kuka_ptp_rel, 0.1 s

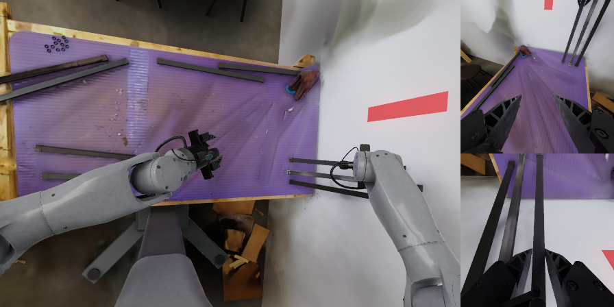R joints -59 -8 22 -79 -32 20 57, 274 -662 325, -1 -61 -79, 100 -3 1, 20. L joints 58 -66 -8 -93 -37 27 4, 322 -152 277, 31 -69 -66, -93 -37 -4, 55. Camera 308 4 967, -1 -28 -96, 3 -96 28

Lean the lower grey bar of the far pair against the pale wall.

R: GRIP(0.0)
L: PTP_REL {A1 0.09, A2 1.00, A3 1.04, A4 4.80, A5 3.51, A6 -3.29, A7 -3.42}
L: GRIP(56.1)
